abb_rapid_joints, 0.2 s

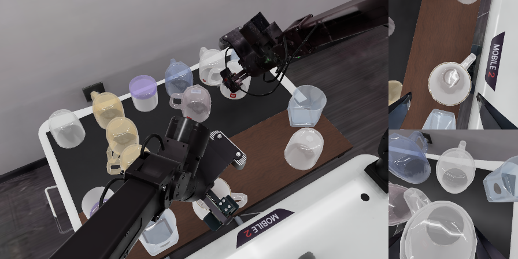R joints 21 103 56 -10 6 8, 401 -172 110, 53 10 -84, 19 -98 0, 79. L joints -52 64 40 -39 8 26, 141 81 178, 12 -45 -88, -98 -19 -3, 87. Camera -78 235 785, 48 -28 -83, -50 -87 0
T_ROB_R: MoveAbsJ [21.2,102.8,56.3,-9.7,5.8,7.6], vmax, fine, tool0;
T_ROB_R: g_MoveTo 78.9;
T_ROB_L: MoveAbsJ [-52.2,64.3,40.4,-38.9,8.5,25.9], vmax, fine, tool0;
T_ROB_L: g_MoveTo 87.2;

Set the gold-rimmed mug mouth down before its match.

T_ROB_R: MoveAbsJ [21.3,103.0,56.5,-8.8,6.0,7.2], vmax, fine, tool0;
T_ROB_R: g_MoveTo 38.3;
T_ROB_L: MoveAbsJ [-52.1,65.0,40.3,-40.2,9.4,26.1], vmax, fine, tool0;
T_ROB_L: g_MoveTo 87.8;
